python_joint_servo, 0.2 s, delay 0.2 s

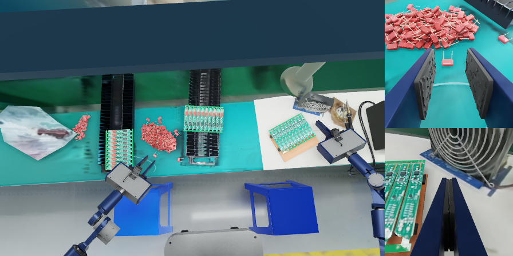R joints -67 51 77 -57 95 36 -65, 686 -468 33, 82 32 -48, 36 -93 0, 0. L joints -103 -52 134 -105 -28 31 -10, 571 260 48, 65 -52 -56, -63 -78 0, 28. Camera 446 88 1162, 22 -1 -97, -6 -100 0
right.servo_j([-1.166, 0.886, 1.342, -1.001, 1.663, 0.631, -1.135])
right.gripper.move(0.000)
left.servo_j([-1.793, -0.911, 2.345, -1.827, -0.484, 0.544, -0.169])
left.gripper.move(0.028)

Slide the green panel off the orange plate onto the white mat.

right.servo_j([-1.141, 0.911, 1.269, -1.049, 1.548, 0.579, -0.990])
left.gripper.move(0.027)
